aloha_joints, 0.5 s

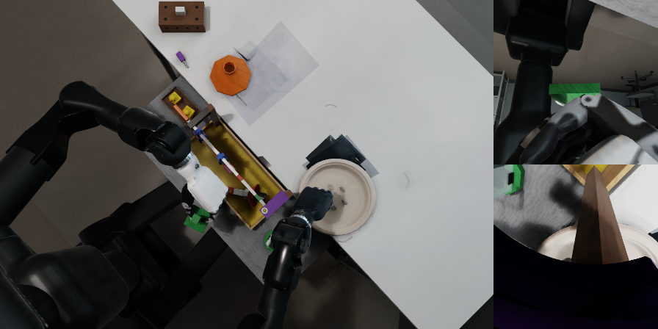R joints -59 -31 46 27 -58 -4 41, 577 -178 50, 15 -29 -95, 71 70 -10, 8, tips -9 91 177, -14 122 186, -23 87 125, -40 84 125, -57 84 116. L joints -63 32 -53 -5 -13 3 -45, 316 -23 167, -71 -37 -60, 45 -89 2, 16, tips 21 100 169, 22 143 173, 26 104 118, 46 107 114, 62 108 107. Camera 437 -63 1102, 6 8 -100, 80 -61 0
[-1.108, 0.561, -0.930, -0.091, -0.222, 0.050, -0.791, 0.17, 0.021, 0.100, 0.169, 0.022, 0.143, 0.173, 0.026, 0.104, 0.118, 0.046, 0.107, 0.114, 0.062, 0.108, 0.107, -1.038, -0.533, 0.804, 0.471, -1.015, -0.071, 0.712, 0.08, -0.009, 0.091, 0.177, -0.014, 0.122, 0.186, -0.023, 0.087, 0.125, -0.040, 0.084, 0.125, -0.057, 0.084, 0.116]

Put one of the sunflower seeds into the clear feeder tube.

[-1.108, 0.561, -0.930, -0.091, -0.222, 0.050, -0.791, 0.00, 0.021, 0.100, 0.169, 0.022, 0.143, 0.173, 0.026, 0.104, 0.118, 0.046, 0.107, 0.114, 0.062, 0.108, 0.107, -0.764, -0.857, 0.824, -0.230, -0.945, 0.125, 0.746, 0.01, -0.009, 0.091, 0.177, -0.014, 0.123, 0.186, -0.023, 0.087, 0.125, -0.040, 0.084, 0.125, -0.057, 0.084, 0.116]
